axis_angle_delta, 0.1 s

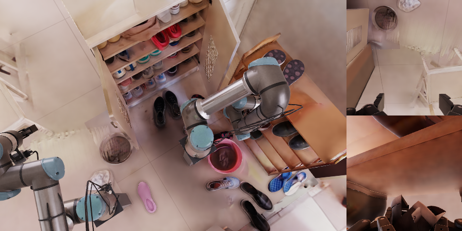R -69 -832 638, -44 -82 -37, 88 -47 0, 57. L 379 356 986, 47 -1 -88, 2 100 0, 87. Camera -148 -45 1979, 25 -16 -95, -53 -85 0

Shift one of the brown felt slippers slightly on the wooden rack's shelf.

right position: -0.2 -0.3 0.1; gripper: 1.8
left gripper: 8.7
